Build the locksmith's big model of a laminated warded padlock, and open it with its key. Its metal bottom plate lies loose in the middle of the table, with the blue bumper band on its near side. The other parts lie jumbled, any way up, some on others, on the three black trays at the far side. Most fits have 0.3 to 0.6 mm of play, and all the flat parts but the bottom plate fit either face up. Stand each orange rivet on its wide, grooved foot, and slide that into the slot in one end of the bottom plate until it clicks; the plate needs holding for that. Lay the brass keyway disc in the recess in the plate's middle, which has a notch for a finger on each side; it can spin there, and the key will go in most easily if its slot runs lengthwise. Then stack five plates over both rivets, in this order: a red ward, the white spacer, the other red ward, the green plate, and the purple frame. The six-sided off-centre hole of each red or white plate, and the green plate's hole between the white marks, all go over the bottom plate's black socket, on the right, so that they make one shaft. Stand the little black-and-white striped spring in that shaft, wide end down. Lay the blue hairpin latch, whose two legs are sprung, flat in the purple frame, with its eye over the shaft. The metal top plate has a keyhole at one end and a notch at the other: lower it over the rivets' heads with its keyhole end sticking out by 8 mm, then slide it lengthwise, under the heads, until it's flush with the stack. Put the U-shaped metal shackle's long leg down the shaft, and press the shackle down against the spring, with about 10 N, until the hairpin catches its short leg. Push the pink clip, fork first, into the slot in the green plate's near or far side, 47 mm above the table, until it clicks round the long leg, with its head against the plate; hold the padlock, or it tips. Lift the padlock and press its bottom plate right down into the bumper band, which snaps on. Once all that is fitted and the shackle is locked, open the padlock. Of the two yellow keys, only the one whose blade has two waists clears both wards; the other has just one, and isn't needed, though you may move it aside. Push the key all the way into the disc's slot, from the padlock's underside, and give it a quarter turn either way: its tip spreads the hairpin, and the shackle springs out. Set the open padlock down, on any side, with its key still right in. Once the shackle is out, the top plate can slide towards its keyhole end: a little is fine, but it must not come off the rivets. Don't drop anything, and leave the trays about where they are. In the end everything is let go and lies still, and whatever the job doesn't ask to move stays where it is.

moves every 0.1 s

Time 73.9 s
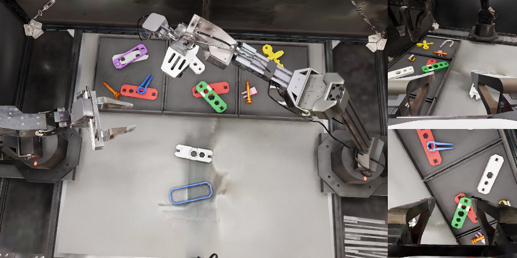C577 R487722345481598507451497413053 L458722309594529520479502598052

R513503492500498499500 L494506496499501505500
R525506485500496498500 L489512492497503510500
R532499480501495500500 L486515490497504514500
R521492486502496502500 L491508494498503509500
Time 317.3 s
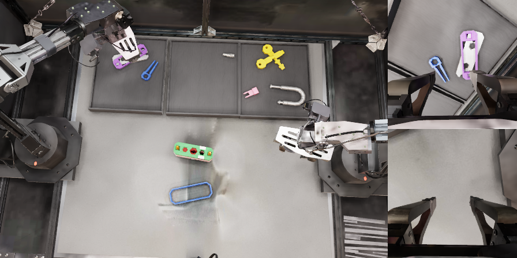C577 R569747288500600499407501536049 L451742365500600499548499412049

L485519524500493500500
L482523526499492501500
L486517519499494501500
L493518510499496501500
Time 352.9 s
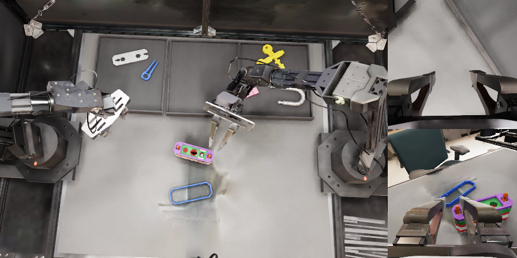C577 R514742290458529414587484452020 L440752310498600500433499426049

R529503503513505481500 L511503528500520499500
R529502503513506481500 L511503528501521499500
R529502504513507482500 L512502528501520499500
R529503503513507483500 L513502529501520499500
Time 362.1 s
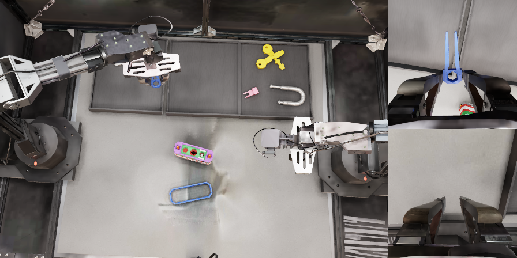C577 R570746288499600501496500400020 L471737336501600500401501483027

L526497464500480499490
L526498463499480499490
L526500463499480499490
L525500463498479499490
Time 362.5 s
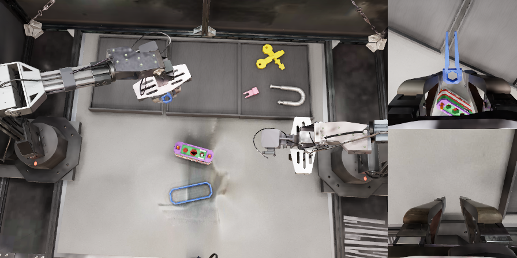C577 R570746288499600501496500400020 L480736324503600499410502457027

L525500463498479500490
L525501464498480500490
L525500463499480500490
L523501462499480500490
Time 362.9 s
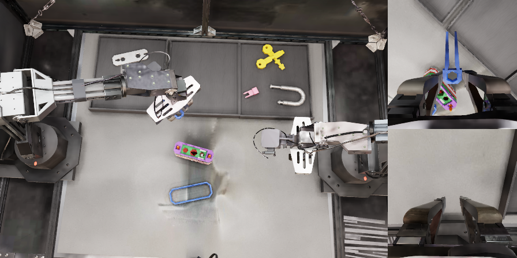C577 R570746288499600501496500400020 L489736312504600498426502433027

L523501462498480500490
L523500462498480500490
L523501463498479500490
L523501462498480500490
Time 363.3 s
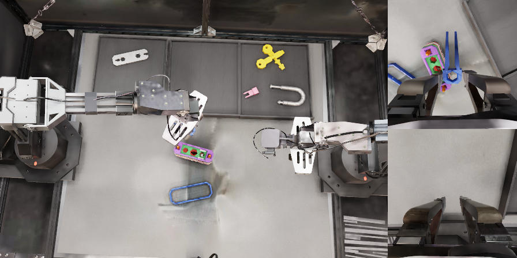C577 R570746288499600501496500400020 L497736300506600497448501415027

L522506464498480500490
L519510467498483501490
L513509476499488501490
L507512485500492500490
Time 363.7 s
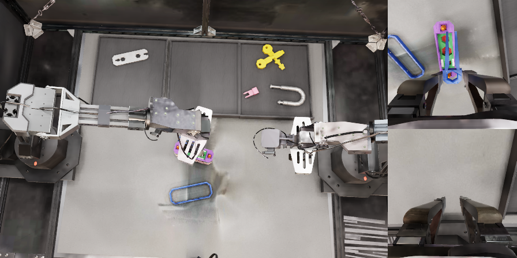C577 R570746288499600501496500400020 L503739291506600497466499406027

L503514491500495500490
L500515493499497500490
L497517493499498502490
L497514493500498502490
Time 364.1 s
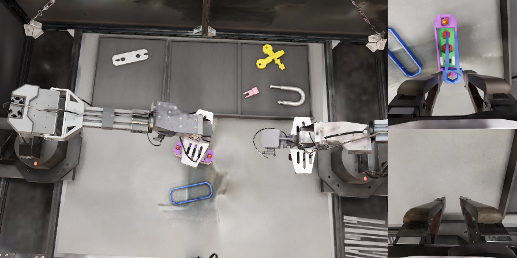C577 R570746288499600501496500400020 L505743290508600497470500405027

L496513493
L496512493499498502490
L495513493
L495512493500498502490
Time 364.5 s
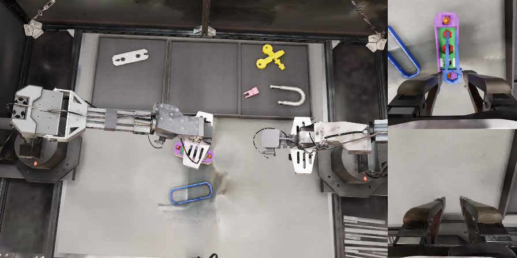C577 R570746288499600501496500400020 L506746290508600497473499404027

L495509493
L495507493
L495504494
L495504495
L495503495
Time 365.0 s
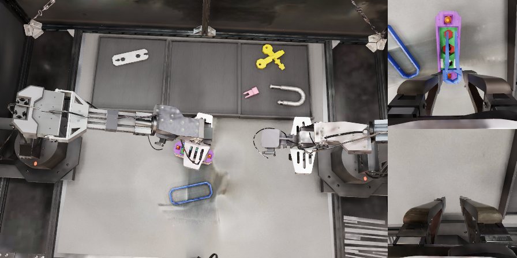C577 R570746288499600501496500400020 L506748289508600497474499404027

L494504495
L496502495
L497501497
L498500498
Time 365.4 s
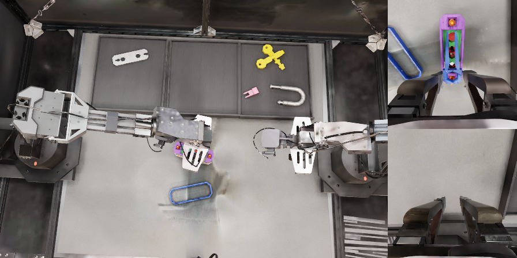C577 R570746288499600501496500400020 L505748288506600497473499404027

hold
hold
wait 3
L502502501499501499490
L502505501499501498490
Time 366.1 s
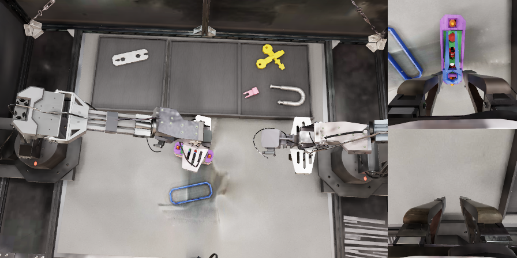C577 R570746288499600501496500400020 L505749288507600497473499404027

L503505501
L502507502
L501508502
L500509502
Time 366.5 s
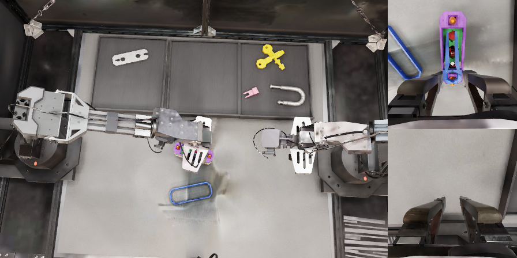C577 R570746288499600501496500400020 L505750288508600497473499404027

L501509501
L501510501
L501509502
L501508501
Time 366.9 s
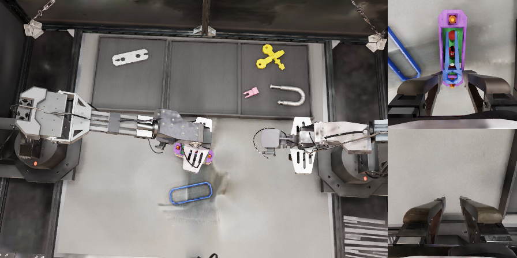C577 R570746288499600501496500400020 L506752288508600497473499404027

L501507501
L500507502
L500508502
L499507502
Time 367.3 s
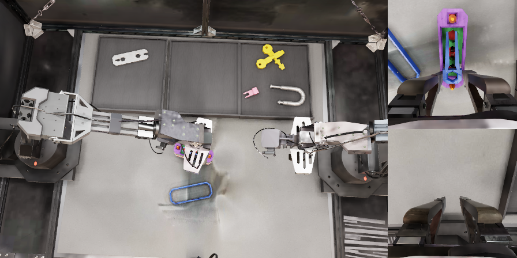C577 R570746288499600501496500400020 L506754288508600497473499404027

L498505502
L497505503
L497503503
L498502503500500501490
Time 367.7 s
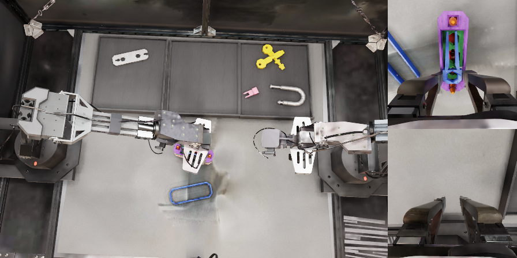C577 R570746288499600501496500400020 L505755288508600497473499404027

L498502503
L499501502500500503490
L500502503501500504490
L501502502
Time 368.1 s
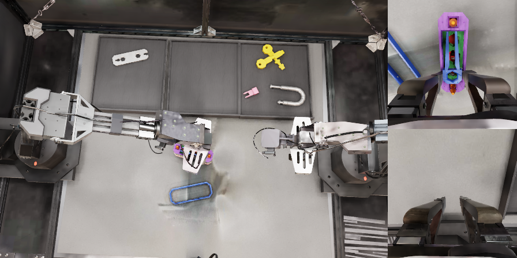C577 R570746288499600501496500400020 L504755288505600497473499404027

L502502502
L501502503
L501502502
L501502502
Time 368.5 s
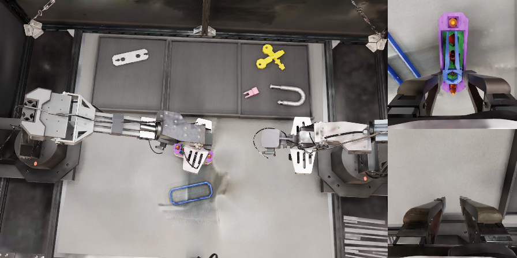C577 R570746288499600501496500400020 L504755288505600497472499404027

L501503502
L502502502
L501502501
L501502501
hold
L500502501
hold
L500502501
L500502501
L500502501500500500514
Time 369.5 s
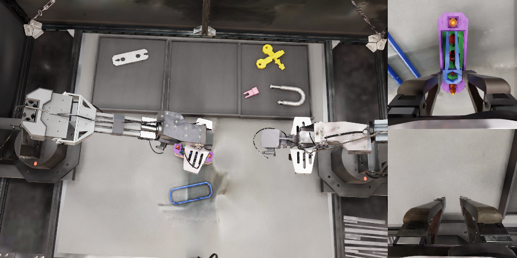C577 R570746288499600501496500400020 L505755288504600498472499404027

L500502501500500500510
L500502501500500500508
L500502501
L500502501
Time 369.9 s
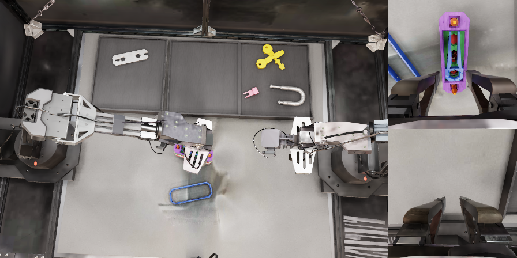C577 R570746288499600501496500400020 L505755288504600498472499404036

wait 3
L499502501
hold
L499502501
hold
L499502502
hold
hold
L499496501
L499490501
L498481502
L499472503
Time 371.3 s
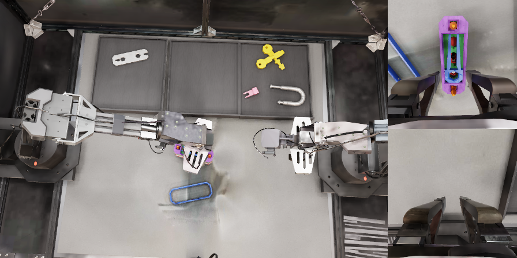C577 R570746288499600501496500400020 L504754288502600498472498404036

L493473515499497498500
L485479527499495498500
L480485533500495498500
L476490534500494499500
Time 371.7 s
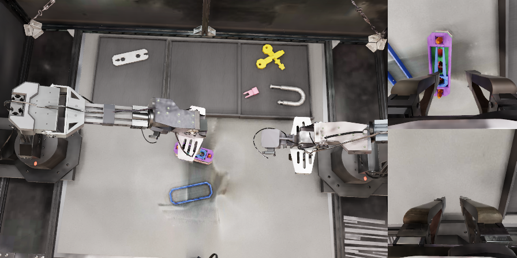C577 R570746288499600501496500400020 L499750296502600498477498403036

L475491533500495499500
L474493534499494499500
L482494523499496499500
L482493524500496499515
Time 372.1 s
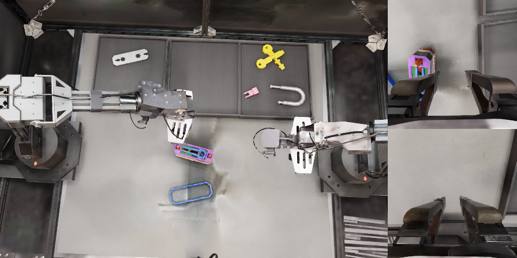C577 R570746288499600501496501400020 L492749307502600498484498401039

L479494525500496499515
L475494532500495499508
L482495525500495499500
L482495524500496499500
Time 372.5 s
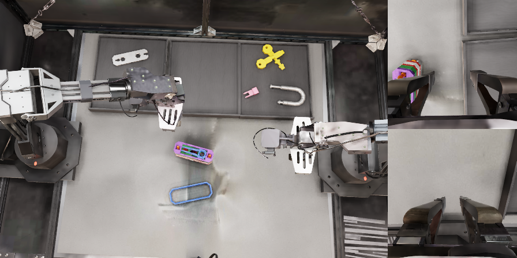C577 R570746288499600501496501400020 L485749317502600498489498401051

L478496526500496500500
L474495533500495500500
L481495524500495500500
L481496524500496499500
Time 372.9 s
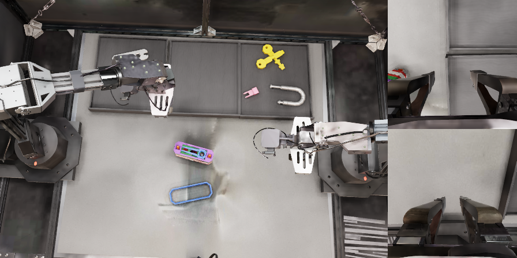C577 R570746288499600501496501400020 L479749326501600498494498400051

L478497525500496500500
L474496532500494500500
L481497524500496500500
L480496523500496500500
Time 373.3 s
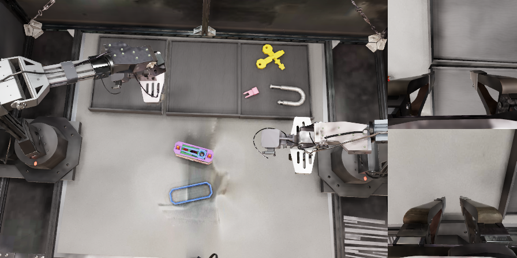C577 R570746288499600501496501400020 L472748335501600498500498400051

L478496525500496500500
L473496533500494500500
L479497523500496500500
L480497523500496500500
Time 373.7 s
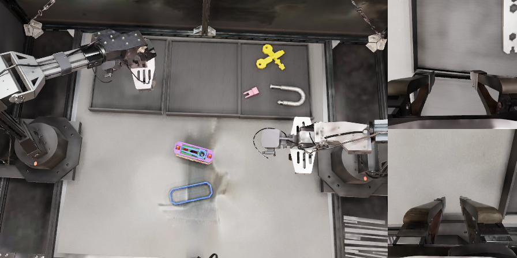C577 R570746288499600501496501400020 L466748345501600498506498400051

L478497525500496500500
L473497532500494500500
L480496524500495500500
L481496523500496500500
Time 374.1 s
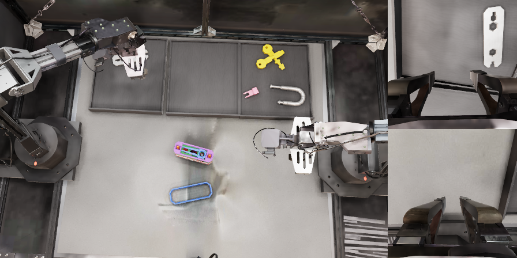C577 R570746288499600501496501400020 L458749354500600497511497401051

L481496527501496500500
L476497534501495500500
L482498526501496500500
L482501525501496500500
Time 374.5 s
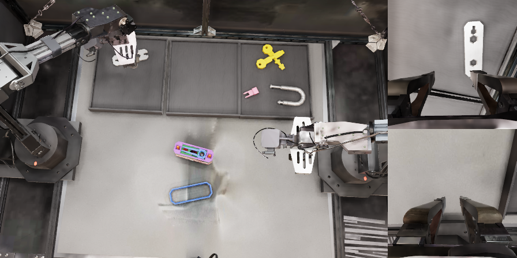C577 R570746288499600501496501400020 L452748363500600498517498401051

L481505527500496501500
L478506531500495501500
L484503524501496500500
L492509512
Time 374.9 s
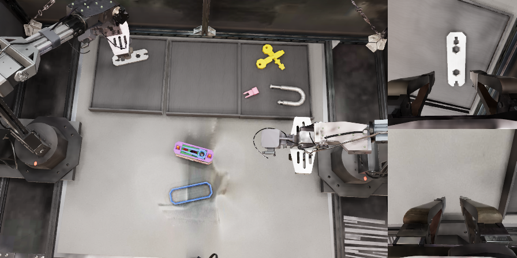C577 R570746288499600501496501400020 L446751371499600498522498402051

L499515505501499500500
L501518502
L498517501
L498513500
